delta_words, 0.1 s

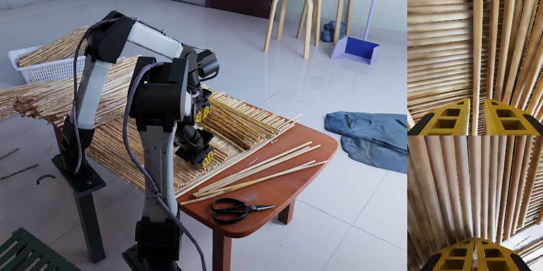R 3 643 883, 38 86 34, 62 -51 60, 0. L -17 632 1116, 18 97 14, 74 -23 63, 12. Camera 671, 0 53 85, 100 0 0

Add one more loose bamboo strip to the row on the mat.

R left 9 down 11 near 4 tipnear 2 ccw 1 tipleft 2 L right 1 down 1 tipaway 0 close 1
